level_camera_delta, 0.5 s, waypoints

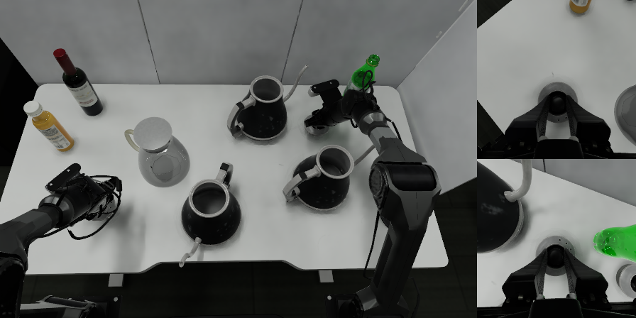R 272 794 534, -16 91 39, 93 0 38, 29. L -332 791 264, -28 93 23, 64 0 77, 29. Camera 850, 4 89 45, 100 -4 0

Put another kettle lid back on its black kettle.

R500480503503501500471 L500486503502500500471
